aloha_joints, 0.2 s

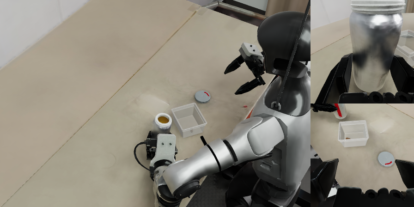R joints 41 -76 -30 -49 62 21 23, 195 -130 122, 52 65 -55, 78 -63 -1, 84. L joints -57 69 -126 14 -65 -77 1, 275 126 68, 65 -76 -7, -76 -64 -12, 48. Camera -181 763 1036, 41 -55 -73, -80 -60 0
[-1.002, 1.203, -2.197, 0.252, -1.141, -1.336, 0.024, 0.56, 0.720, -1.324, -0.526, -0.850, 1.076, 0.362, 0.400, 0.98]

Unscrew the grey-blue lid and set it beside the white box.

[-0.875, 1.179, -2.108, 0.256, -1.378, -1.307, -0.190, 0.05, 0.720, -1.324, -0.526, -0.850, 1.076, 0.362, 0.400, 0.99]
